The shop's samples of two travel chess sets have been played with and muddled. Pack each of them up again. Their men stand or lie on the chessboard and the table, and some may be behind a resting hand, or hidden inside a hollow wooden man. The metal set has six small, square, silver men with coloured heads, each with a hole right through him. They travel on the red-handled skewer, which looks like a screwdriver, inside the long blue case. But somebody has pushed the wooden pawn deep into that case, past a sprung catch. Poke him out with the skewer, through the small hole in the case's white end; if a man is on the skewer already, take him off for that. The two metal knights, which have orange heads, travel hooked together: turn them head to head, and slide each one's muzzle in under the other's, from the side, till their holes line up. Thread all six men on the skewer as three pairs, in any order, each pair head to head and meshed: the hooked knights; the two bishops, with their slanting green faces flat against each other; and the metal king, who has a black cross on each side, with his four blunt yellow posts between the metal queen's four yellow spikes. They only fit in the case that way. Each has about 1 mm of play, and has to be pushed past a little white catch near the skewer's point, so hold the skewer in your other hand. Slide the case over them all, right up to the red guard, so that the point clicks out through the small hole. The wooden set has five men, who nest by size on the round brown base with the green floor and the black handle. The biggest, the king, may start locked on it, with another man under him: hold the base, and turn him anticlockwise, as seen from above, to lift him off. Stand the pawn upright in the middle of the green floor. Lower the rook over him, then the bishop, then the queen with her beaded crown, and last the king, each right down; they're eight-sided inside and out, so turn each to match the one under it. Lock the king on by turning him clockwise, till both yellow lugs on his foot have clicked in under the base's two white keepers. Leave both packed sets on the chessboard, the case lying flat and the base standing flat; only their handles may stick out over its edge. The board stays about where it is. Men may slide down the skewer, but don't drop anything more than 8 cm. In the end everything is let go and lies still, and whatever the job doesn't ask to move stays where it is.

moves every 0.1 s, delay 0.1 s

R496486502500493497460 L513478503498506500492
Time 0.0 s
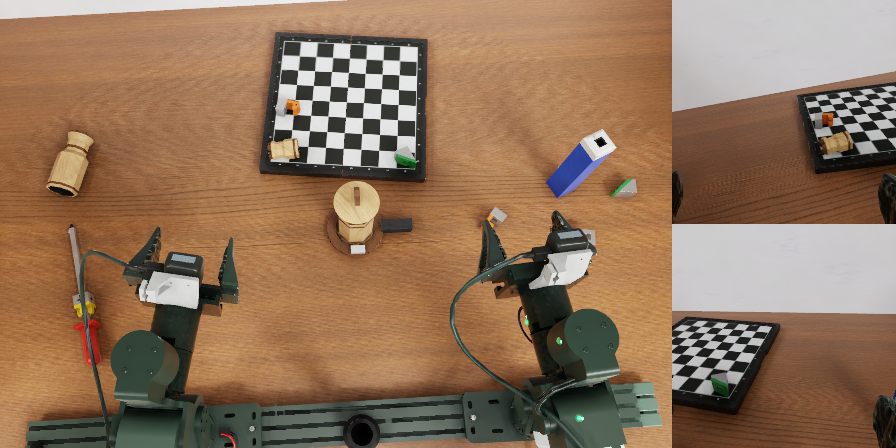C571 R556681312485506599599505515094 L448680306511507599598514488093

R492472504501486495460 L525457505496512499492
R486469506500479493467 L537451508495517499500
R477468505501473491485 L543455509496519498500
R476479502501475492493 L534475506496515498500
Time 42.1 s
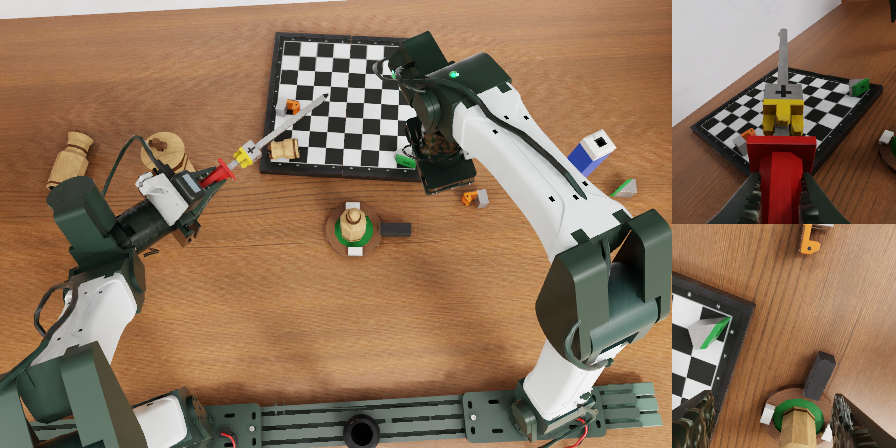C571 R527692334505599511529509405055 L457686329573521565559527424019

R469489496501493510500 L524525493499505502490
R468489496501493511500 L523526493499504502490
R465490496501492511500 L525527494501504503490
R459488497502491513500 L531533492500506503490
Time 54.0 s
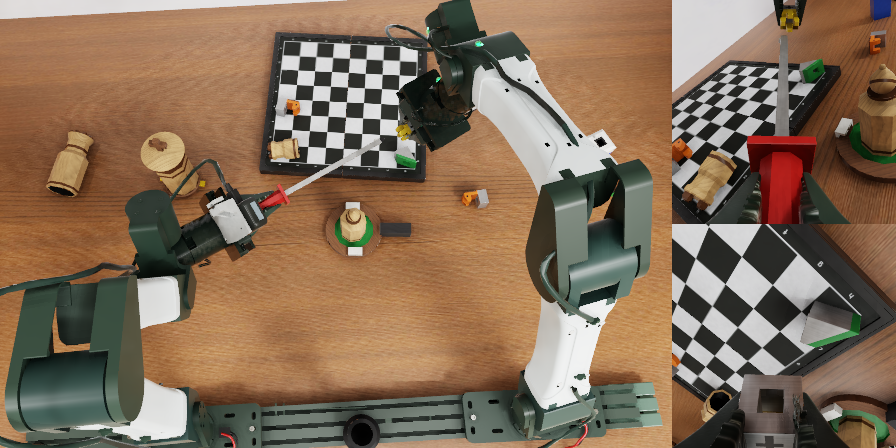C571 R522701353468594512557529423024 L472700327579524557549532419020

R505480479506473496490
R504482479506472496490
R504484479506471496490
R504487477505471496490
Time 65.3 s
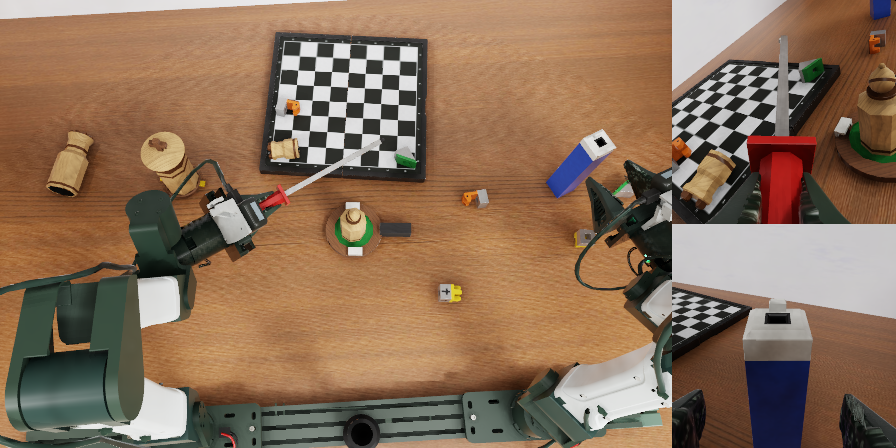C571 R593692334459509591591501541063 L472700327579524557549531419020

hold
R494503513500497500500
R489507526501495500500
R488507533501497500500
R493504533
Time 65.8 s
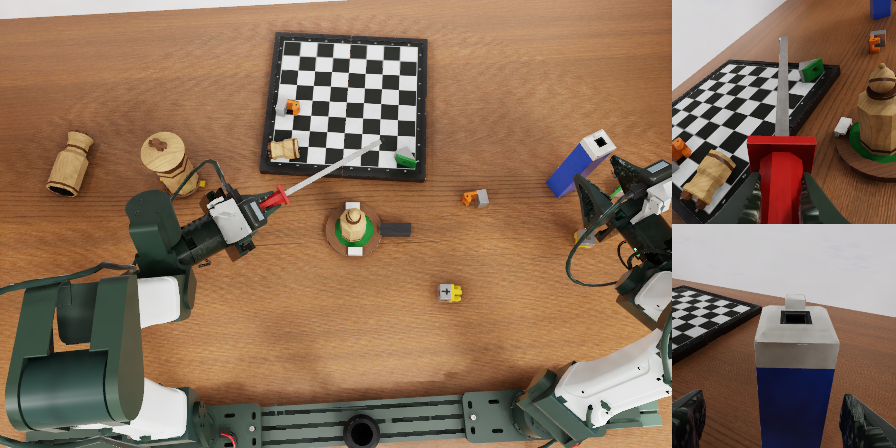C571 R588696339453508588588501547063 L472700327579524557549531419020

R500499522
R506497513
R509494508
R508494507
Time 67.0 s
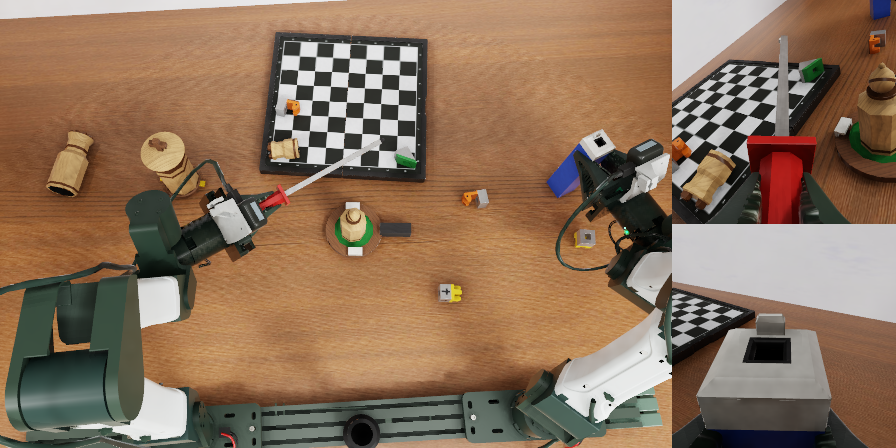C571 R588696345455508589589500545034 L472700327579524557549531419020

R500500500500500500467
R500500500500500500467
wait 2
R500489500501499499490 L506493506507503504490
R500477500503499498490 L512486513515506508490
R497463499503497495490 L518482516521508512490
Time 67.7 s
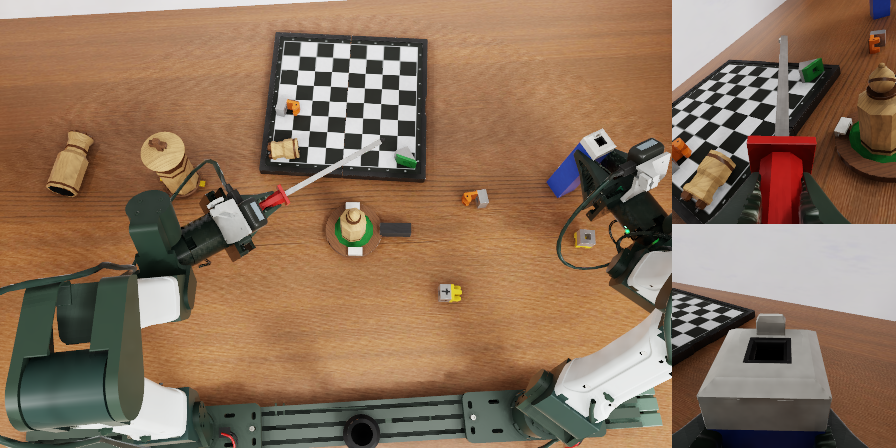C571 R588695345455509589589503545034 L473700327579524556547534419020

R495450499503495492490 L522481518525509514490
R496455500506495490490 L515487513519507511490
R495465501506490484490 L515488512518506511490
R492482502498486483490 L516488513520507512490
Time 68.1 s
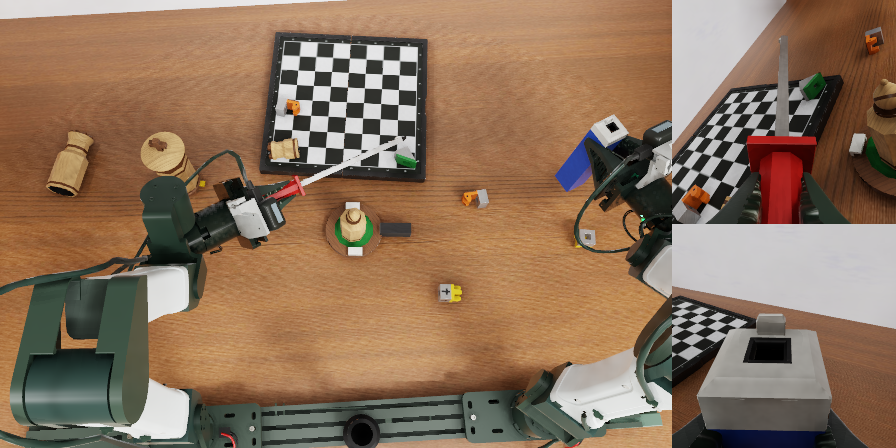C571 R588686345453515587588506547034 L478696330582522553536553423020

R490483502500481477490 L521485514523509514490
R490475506508478471490 L521485515524509515490
R489476507512475469490 L522485515525509515490
R489483508511475469490 L522484515526509515490
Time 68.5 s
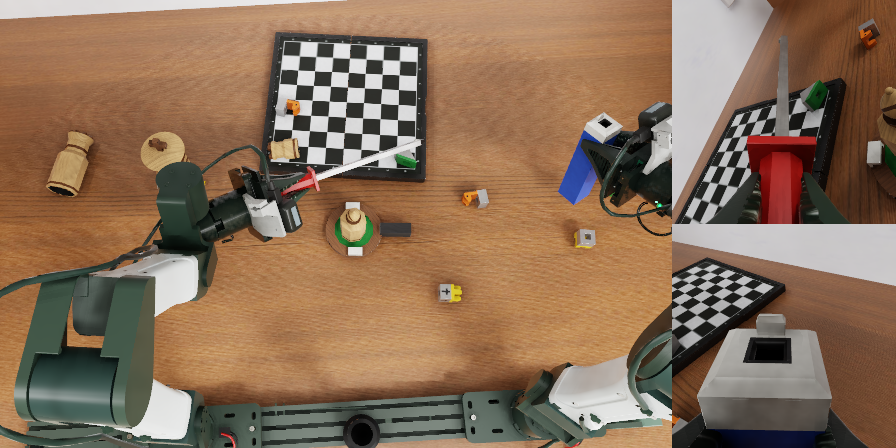C571 R585685345442535573579506560034 L485694332584523549521570431020

R492494509509476470490 L522484515526509515490
R493500509507476472490 L522484514526509515490
R494503509505477473490 L522486513526509515490
R494505509504477474490 L521488512526509515490
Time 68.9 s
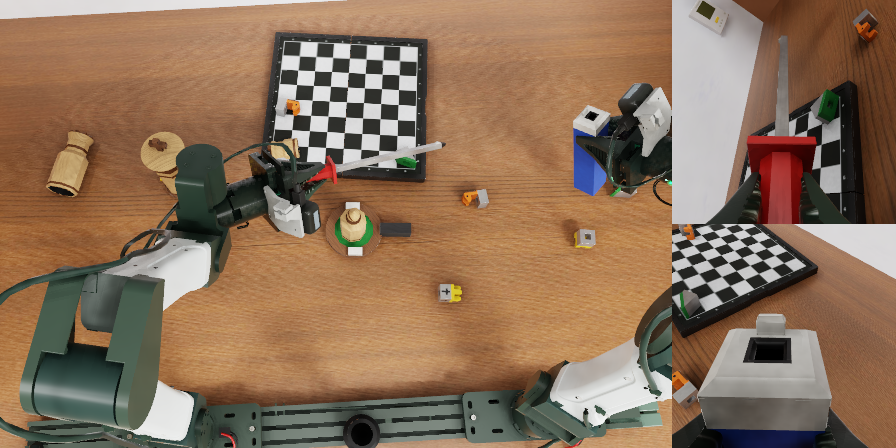C571 R582684346436551557563493577034 L492691335586525545504584446020

R494508508502477476490 L521489511525510515490
R495511508501478477490 L521490511525510515490
R495514507499478478490 L522488511526510515490
R494515506498479479490 L522488511526510515490
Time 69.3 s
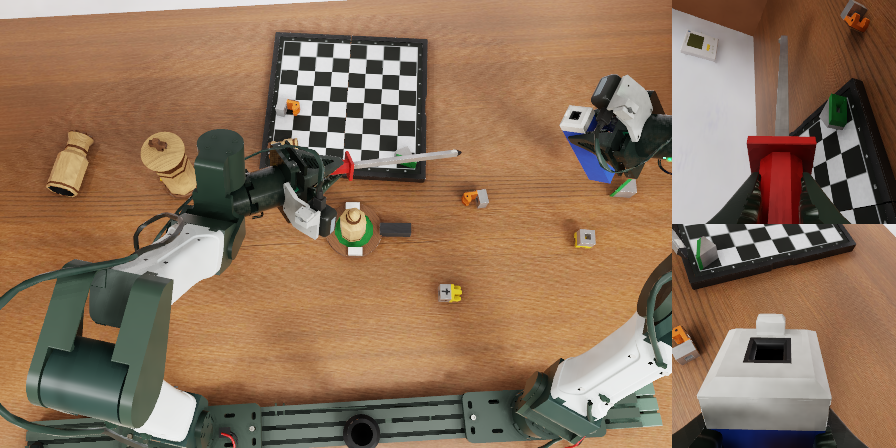C571 R580688348438567540543486589034 L498690336587529541486592463020

R494516506497479479490 L525487513526510515490
R495518506496480480490 L527486515527510514490
R495521505495480480490 L533491516522508511490
R496523505494480480490 L537497515517505508490
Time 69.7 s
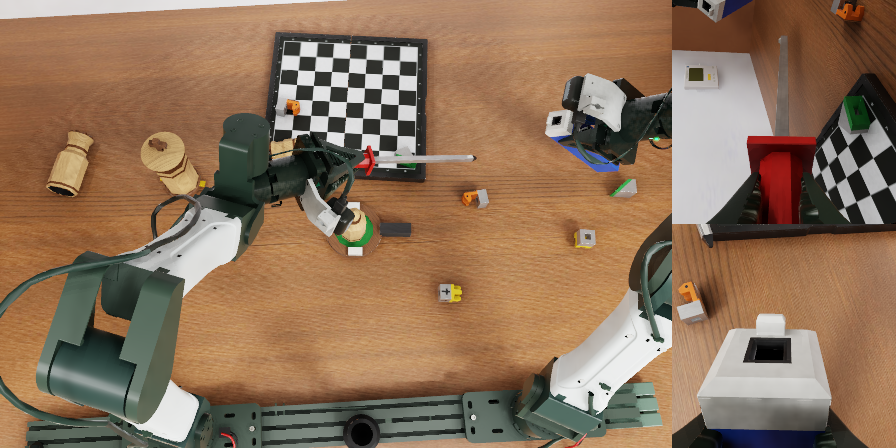C571 R578693349446581523521487597034 L506688339587532538471595486020

R496527504494480480490 L527499511510503505490
R496529504494480480490 L514496509507501502490
R496533502493482482490 L505490510506499501490
R497532502494484484490 L505489509506500500490
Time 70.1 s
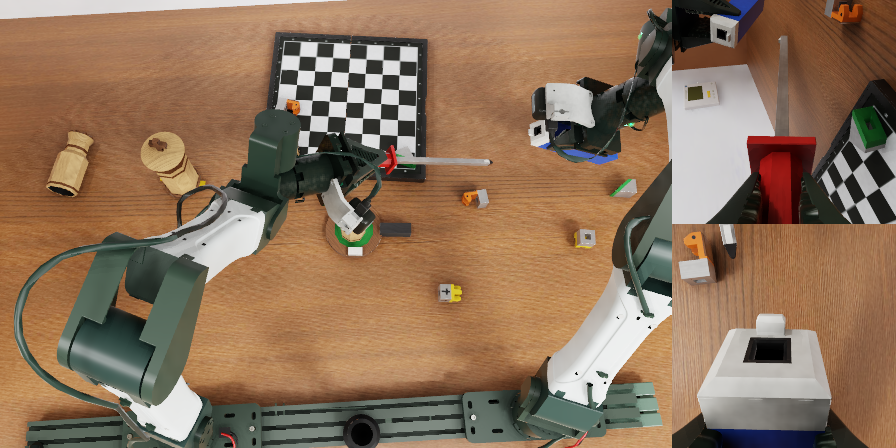C571 R576702351461592506499493600034 L512691339586535537467594490020

R498529501495486486490 L505489508506500500490
R500517502497490490490 L505489507505500500490
R495510502499493494490 L504491505504500500490
R492506502501495496490 L503495502
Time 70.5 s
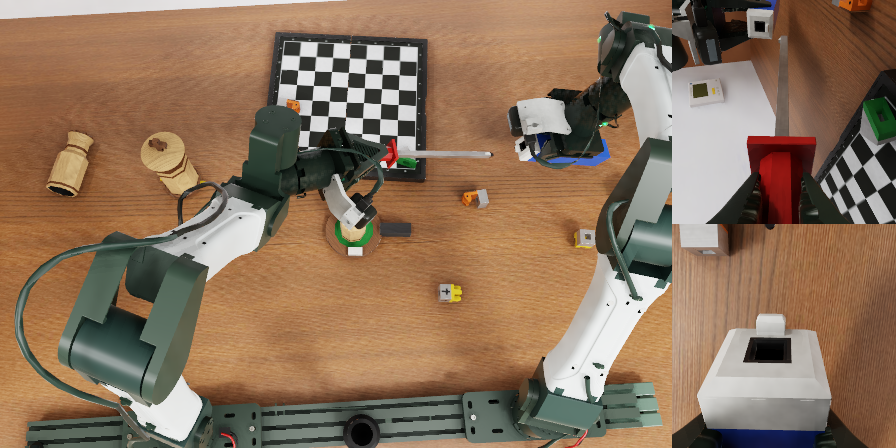C571 R575709350471596496489500599034 L513689341586533538466594494020

R488506501501496498490 L502498501
R487507497499497499490
R488508494
R489508494
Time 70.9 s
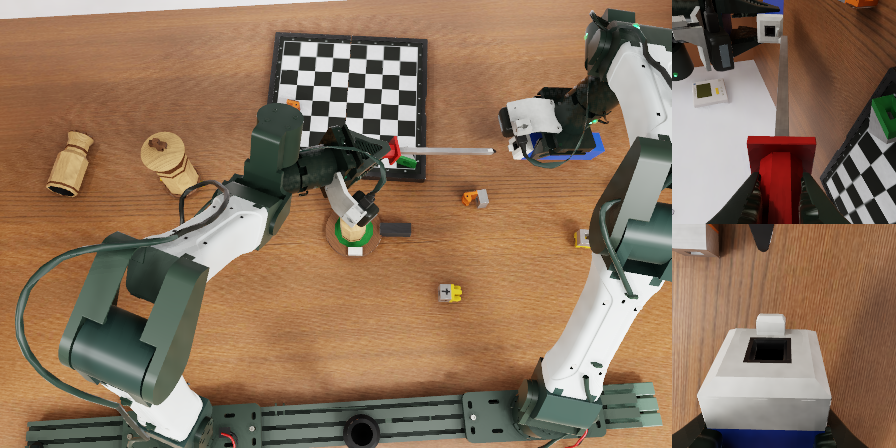C571 R573711351473596497485499599034 L513688341586533539466594495020

R488508494498499499490
R488507493
R490505494
R493503495
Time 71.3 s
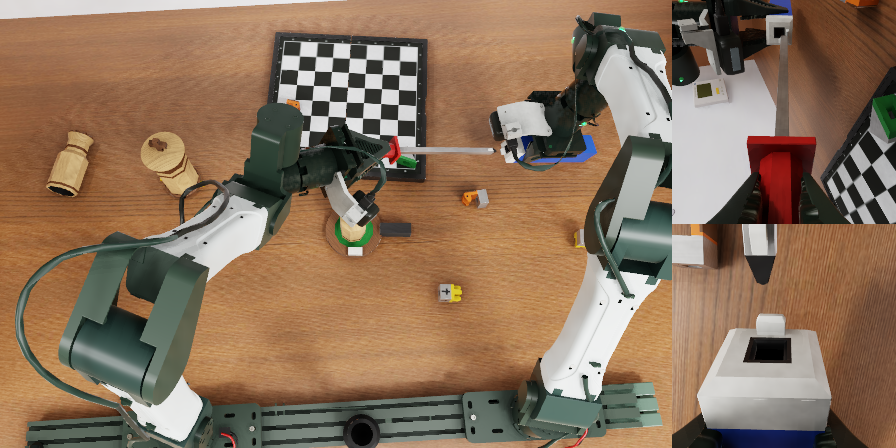C571 R570713351475597496484500599034 L513688341586533539466594495020

R496501495
R496501495
R496501495
R496501495
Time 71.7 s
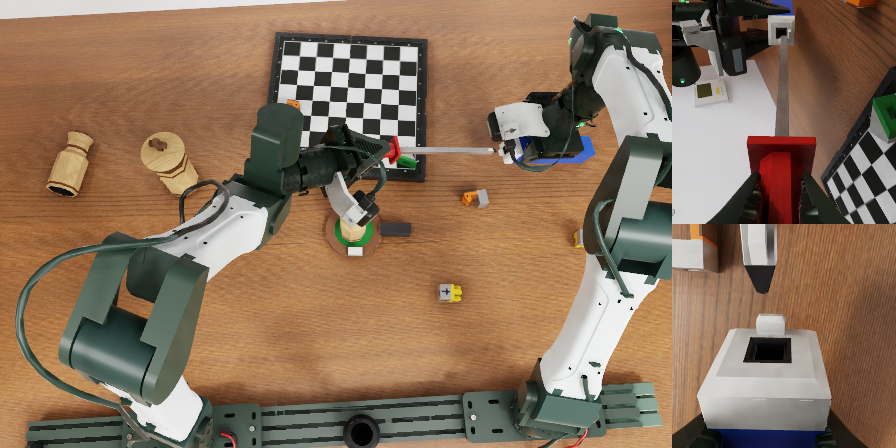C571 R570713351475597495485501599034 L513688341586533539466594495020

R496499497
R497497499
R498496500
R499496500
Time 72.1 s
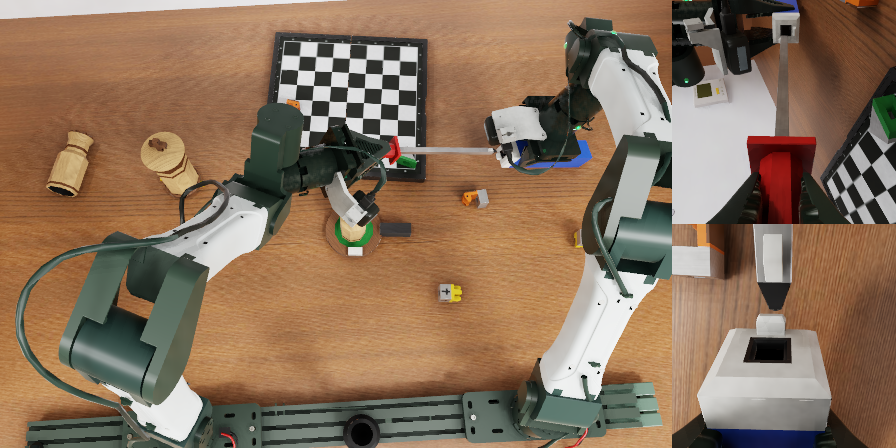C571 R569714349475597494484502599034 L513688341586533539466594495020

R500496501
R500496501
R500497501
hold
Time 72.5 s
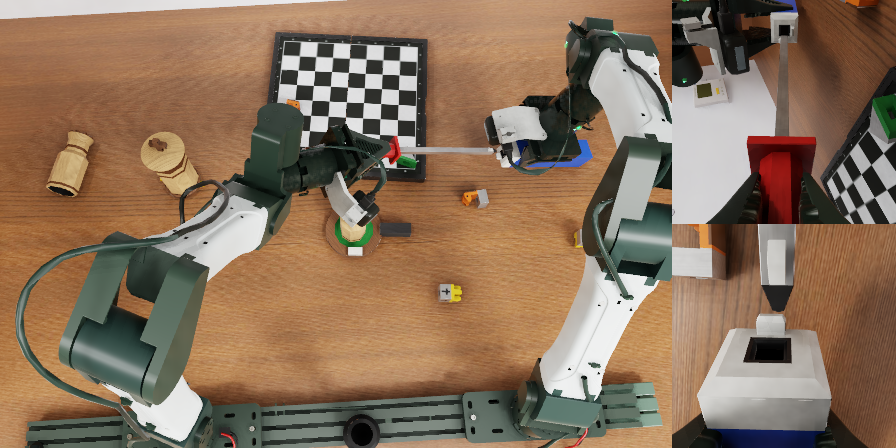C571 R569713350475597495484501599034 L513688341586533539466594495020

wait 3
R496500501500499501490
R492500502500499502490
R493499502
R494500502
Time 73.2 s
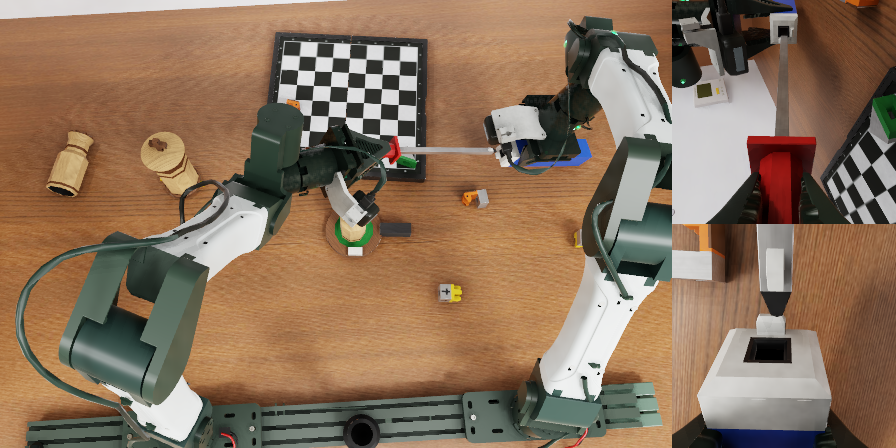C571 R568713350474596495483501599034 L513688341586533539466594495020

R497500503
R498500502
R498500502
R498500502
R494498501
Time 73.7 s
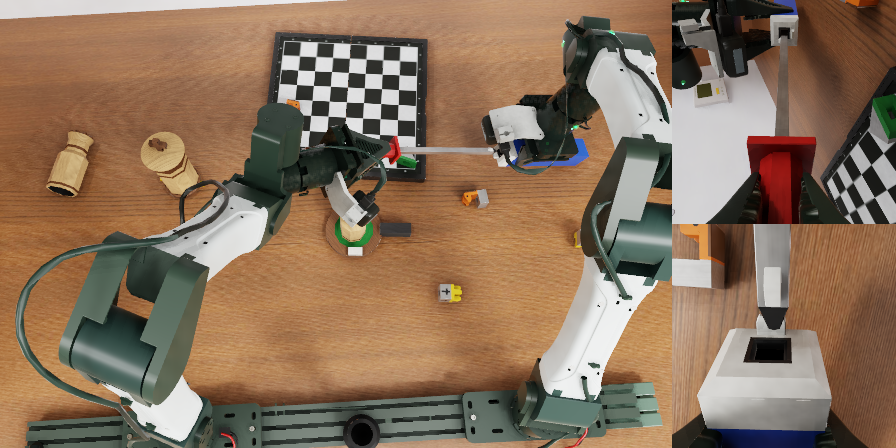C571 R567713350474596495483501599034 L513688341586533539466594495020

R490497501
R487495500
R487493499
R487492498
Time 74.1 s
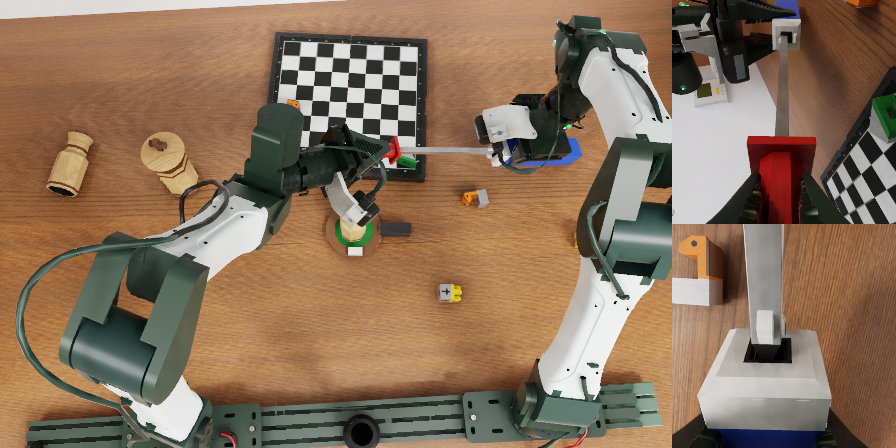C571 R564712350473596494483501598034 L513689341586533539466594495020

R486492497
R490495497 L513504501
R493497496 L527510503
R492498495 L539514505
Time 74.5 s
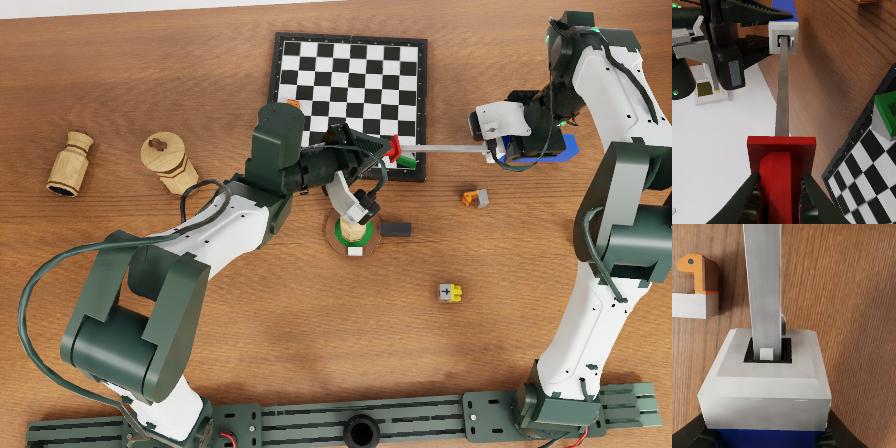C571 R562711350475597496484500599034 L516689343586532539466594497020

R494499495 L541516504
R497500496 L539515504497500499490
R498500496 L539515504496499499490
R497499497 L538514504497499499490
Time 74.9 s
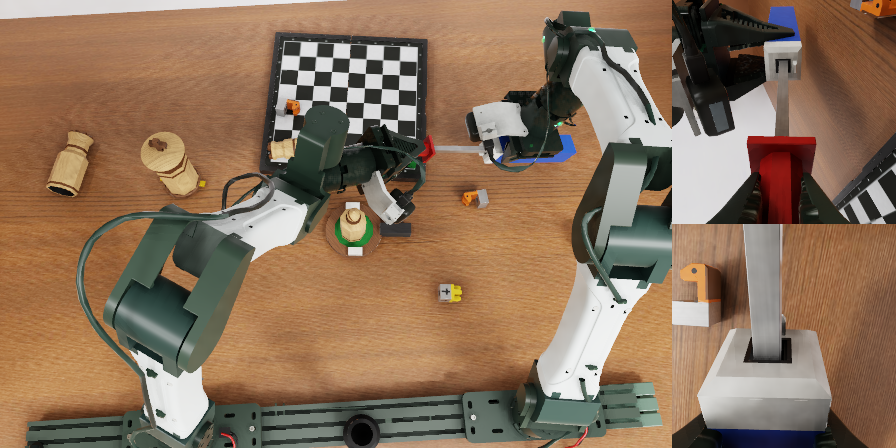C571 R561711350475597495483500599034 L530695345586533538466594498020

R497499498 L534513504497499499490
R497498499 L527510504497499499490
L521509503497499499490
L517507502
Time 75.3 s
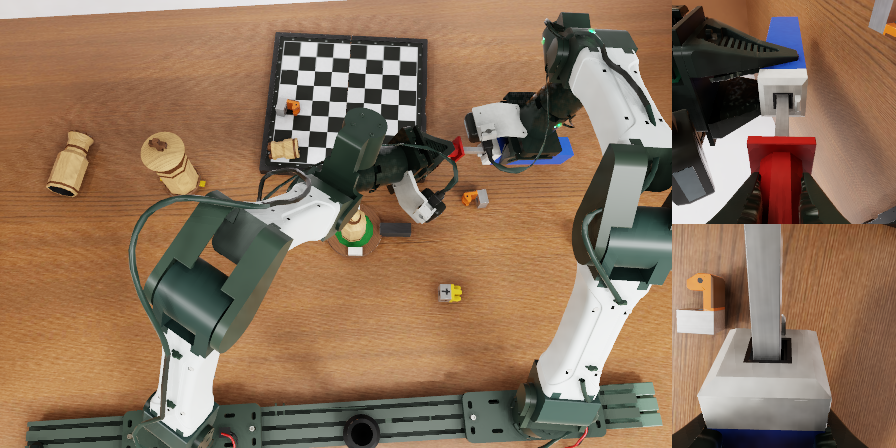C571 R560710349472596495483500599034 L540698346587533538466594497020

R502501500 L514507502
R502501500 L509505501
R502501500 L508505501
R502501501 L507505501
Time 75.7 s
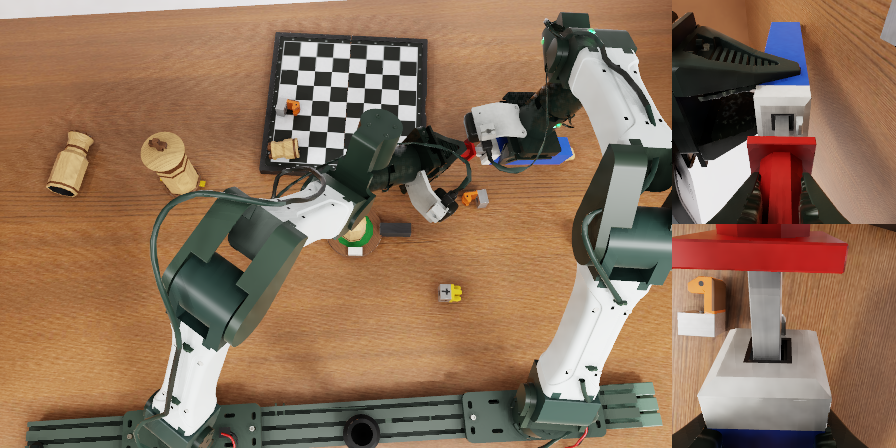C571 R560710349472596495483500599034 L544699347587533538466594497020

R502501500 L509505501
R502501501 L508505501
R502501501 L509505501
R502501501 L506505501
